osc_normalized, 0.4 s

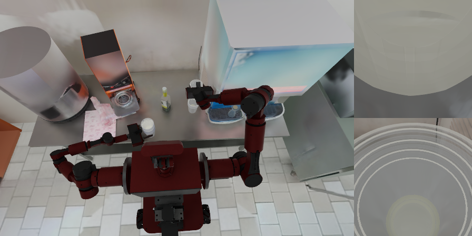R 553 -218 330, 84 1 -54, 1 -100 0, 83. L 366 129 68, 29 -94 -17, -96 -29 0, 71. Camera -167 -42 1278, 46 -3 -89, -7 -100 0

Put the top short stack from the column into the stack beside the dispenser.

[0.014, 0.010, -0.201, 0.000, 0.000, 0.000, -0.56, 0.000, 0.000, 0.000, 0.000, 0.000, 0.000, -0.39]
